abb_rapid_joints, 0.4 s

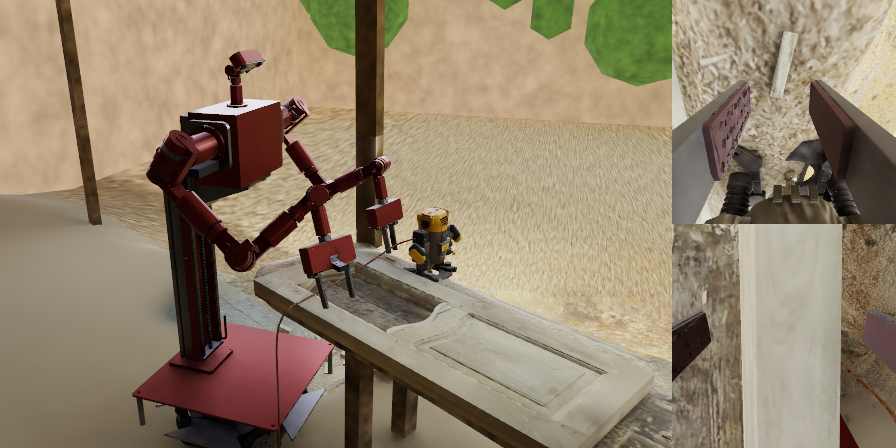R joints 143 -84 -124 -87 17 118 60, 434 -257 102, 30 -17 -94, -48 -88 0, 94. L joints 51 93 90 80 -2 -106 16, 455 260 59, 23 -8 -97, 31 95 0, 34. Camera 939 -1681 879, -32 88 -34, 94 34 0
T_ROB_R: MoveAbsJ [142.7,-83.8,-124.0,-87.4,16.8,118.4,60.2], vmax, fine, tool0;
T_ROB_R: g_MoveTo 94.0;
T_ROB_L: MoveAbsJ [50.6,92.8,89.8,80.4,-2.0,-106.3,15.7], vmax, fine, tool0;
T_ROB_L: g_MoveTo 34.2;

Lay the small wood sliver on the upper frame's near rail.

T_ROB_L: MoveAbsJ [52.8,92.7,90.1,76.9,-2.2,-101.1,15.8], vmax, fine, tool0;
T_ROB_L: g_MoveTo 26.5;
